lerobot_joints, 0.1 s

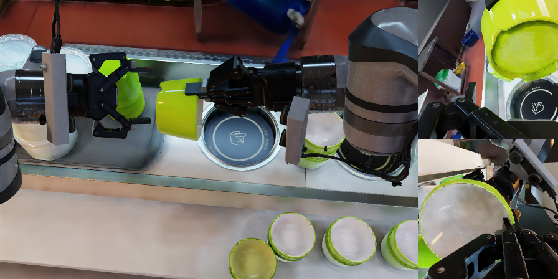R joints 16 -20 3 -137 90 110 -25, 403 28 491, -1 99 -17, 2 17 99, 5. L joints -21 -32 11 -151 -82 127 -21, 433 111 428, 31 -90 -31, -72 -1 -69, 88. Camera 57 -27 961, 48 4 -88, 8 -100 0
{"right_j1.pos": 16.1, "right_j2.pos": -20.1, "right_j3.pos": 3.4, "right_j4.pos": -137.1, "right_j5.pos": 90.3, "right_j6.pos": 110.2, "right_j7.pos": -25.4, "right_grip.pos": 5, "left_j1.pos": -20.5, "left_j2.pos": -32.1, "left_j3.pos": 11.2, "left_j4.pos": -151.2, "left_j5.pos": -82.3, "left_j6.pos": 127.1, "left_j7.pos": -20.7, "left_grip.pos": 100}

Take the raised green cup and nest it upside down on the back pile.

{"right_j1.pos": 16.7, "right_j2.pos": -19.5, "right_j3.pos": 2.1, "right_j4.pos": -135.9, "right_j5.pos": 90.5, "right_j6.pos": 108.4, "right_j7.pos": -26.2, "right_grip.pos": 0, "left_j1.pos": -20.4, "left_j2.pos": -33.7, "left_j3.pos": 10.6, "left_j4.pos": -153.1, "left_j5.pos": -84.1, "left_j6.pos": 128.9, "left_j7.pos": -19.2, "left_grip.pos": 100}
